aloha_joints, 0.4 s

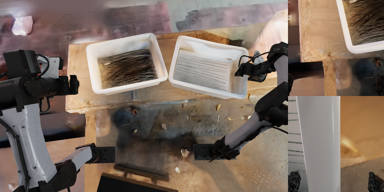R joints -31 121 103 -65 -10 -12, 388 -504 97, 18 10 -98, -30 -94 -15, 77. L joints 12 76 99 -85 6 9, 268 351 323, 47 0 -88, 1 -100 0, 94. Camera 26 50 856, 33 0 -94, -3 -100 -1
[0.206, 1.325, 1.729, -1.486, 0.098, 0.165, 1.00, -0.534, 2.107, 1.789, -1.142, -0.175, -0.212, 0.82]

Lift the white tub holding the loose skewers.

[0.206, 1.325, 1.729, -1.486, 0.098, 0.165, 1.00, -0.522, 2.117, 1.802, -1.127, -0.174, -0.212, 0.55]
